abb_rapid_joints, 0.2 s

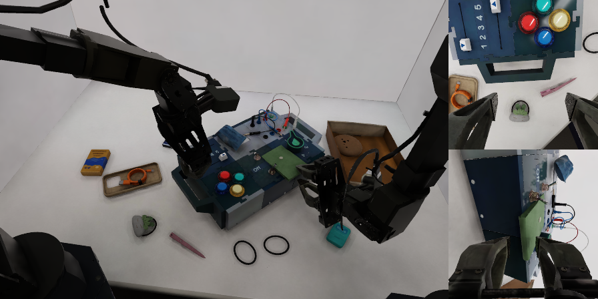R joints 19 28 67 -12 -70 86, 322 -130 87, 76 49 -43, 36 24 90, 32. L joints -38 -8 39 2 50 12, 243 107 190, 13 -9 -99, -81 -59 -5, 70. Camera -95 -9 586, 68 10 -72, 14 -99 0
T_ROB_R: MoveAbsJ [19.2,27.6,67.3,-11.5,-70.3,86.3], vmax, fine, tool0;
T_ROB_R: g_MoveTo 32.1;
T_ROB_L: MoveAbsJ [-37.6,-8.2,38.8,1.8,50.1,12.4], vmax, fine, tool0;
T_ROB_L: g_MoveTo 69.9;

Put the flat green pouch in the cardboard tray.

T_ROB_R: MoveAbsJ [19.2,28.0,66.4,-11.8,-70.5,86.9], vmax, fine, tool0;
T_ROB_R: g_MoveTo 31.9;
